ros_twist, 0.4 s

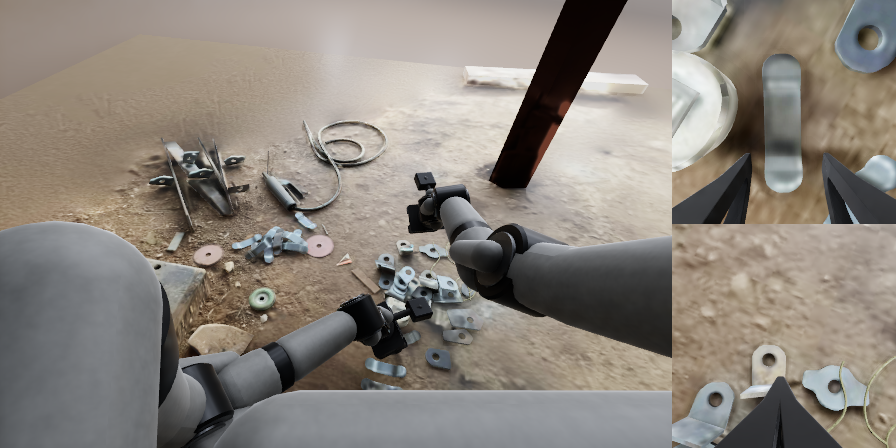R 679 -164 119, 57 7 -82, 13 -99 0, 0. L 398 -76 22, 11 -40 -91, -96 -28 1, 45. Base. Camera 65 59 744, 70 -1 -72, 0 -100 1

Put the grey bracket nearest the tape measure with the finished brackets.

right_twist: {linear: {x: 0.000, y: 0.000, z: 0.000}, angular: {x: 0.00, y: 0.00, z: 0.00}}
right_gripper: {position: 0.000}
left_twist: {linear: {x: -0.003, y: -0.003, z: -0.022}, angular: {x: 0.00, y: 0.01, z: -0.01}}
left_gripper: {position: 0.046}
cmd_vel: {linear: {x: 0.000, y: 0.000}, angular: {z: 0.000}}
